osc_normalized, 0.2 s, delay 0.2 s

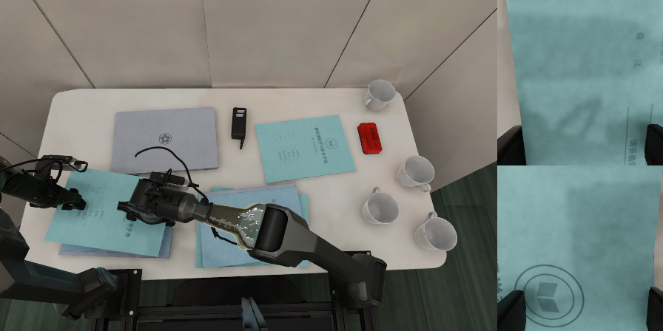R 183 205 63, 6 18 -98, -14 -97 -19, 67. L 220 430 69, -2 -19 -98, -15 -97 19, 68. Camera -8 1 864, 38 -6 -92, -4 -100 5

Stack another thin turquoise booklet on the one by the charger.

[0.032, -0.181, 0.024, -0.032, 0.008, 0.005, -0.33, 0.023, -0.182, 0.027, 0.008, -0.006, 0.008, -0.35]
